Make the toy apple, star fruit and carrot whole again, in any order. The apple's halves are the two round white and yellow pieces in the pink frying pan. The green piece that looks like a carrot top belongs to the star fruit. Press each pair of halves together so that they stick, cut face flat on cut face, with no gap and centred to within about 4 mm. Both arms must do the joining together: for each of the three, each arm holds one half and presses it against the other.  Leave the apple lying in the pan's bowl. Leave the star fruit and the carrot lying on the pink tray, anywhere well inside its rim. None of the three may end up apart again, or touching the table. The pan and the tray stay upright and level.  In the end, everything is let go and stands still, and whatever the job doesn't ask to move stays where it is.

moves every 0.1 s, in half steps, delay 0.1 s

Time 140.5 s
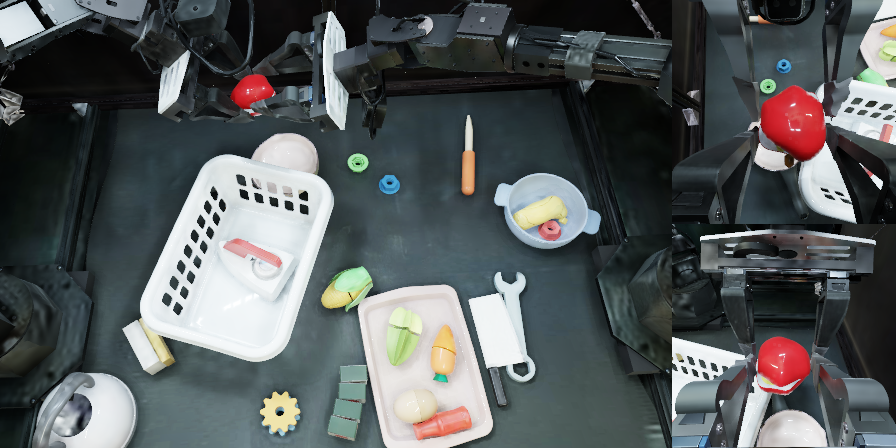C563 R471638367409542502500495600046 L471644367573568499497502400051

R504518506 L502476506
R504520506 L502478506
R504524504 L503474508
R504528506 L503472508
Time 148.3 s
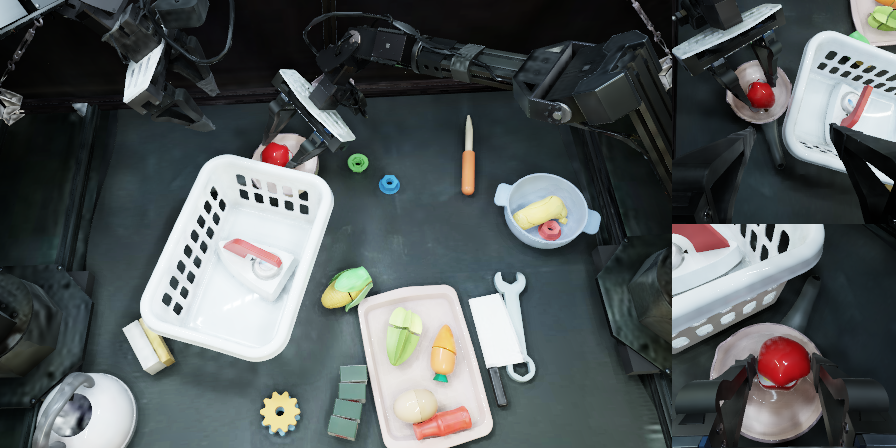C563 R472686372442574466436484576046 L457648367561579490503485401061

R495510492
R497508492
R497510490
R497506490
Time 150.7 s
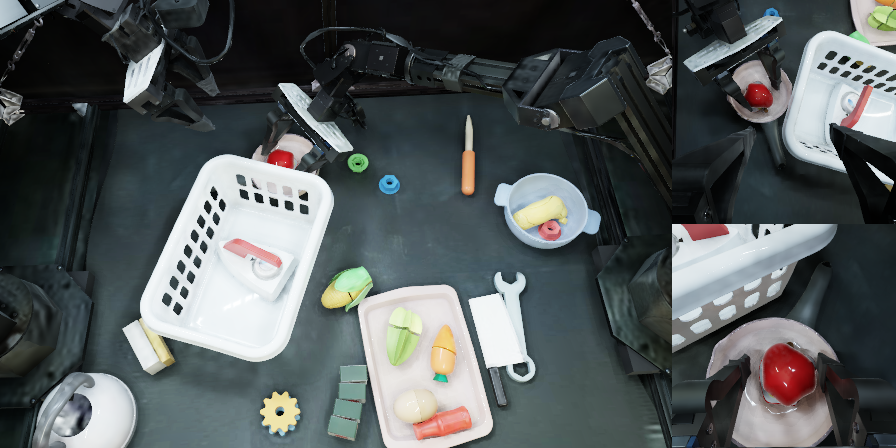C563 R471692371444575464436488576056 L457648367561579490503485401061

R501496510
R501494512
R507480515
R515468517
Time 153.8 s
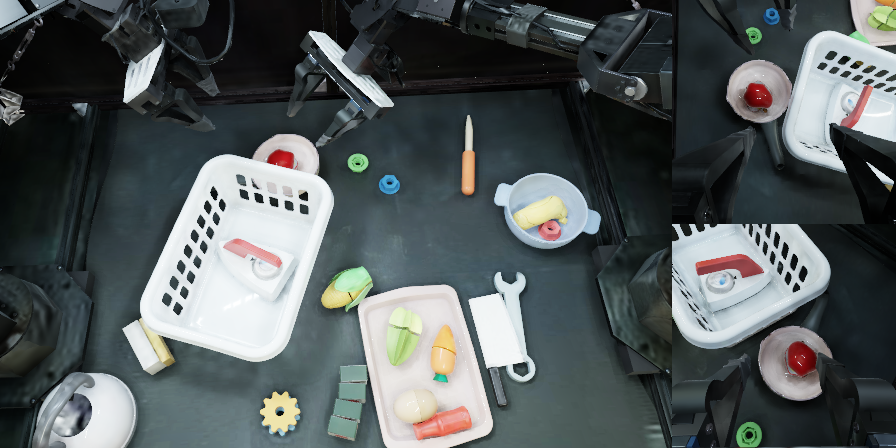C563 R485664370444574464436487576056 L457648367561579490503485401061

done
